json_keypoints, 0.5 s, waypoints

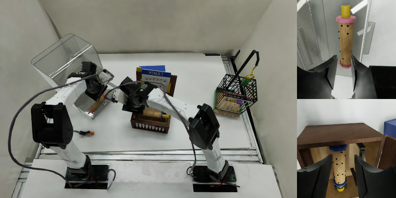R 303 64 123, 25 30 -92, 96 -18 21, 41. L 381 303 100, 34 -3 -94, -55 -82 -17, 26. Camera -80 2 882, 50 1 -87, 1 -100 -1
{"right": {"points": [273.3, 27.8, 233.5, 274.0, 69.0, 116.7, 332.8, 58.2, 129.3]}, "left": {"points": [339.6, 306.1, 212.6, 368.4, 283.7, 95.9, 393.5, 321.4, 104.0]}}

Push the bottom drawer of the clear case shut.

{"right": {"points": [250.8, -5.2, 296.7, 245.5, 32.7, 179.1, 303.0, 17.1, 186.8]}, "left": {"points": [358.4, 241.5, 195.1, 404.2, 219.3, 85.4, 419.4, 242.7, 90.7]}}
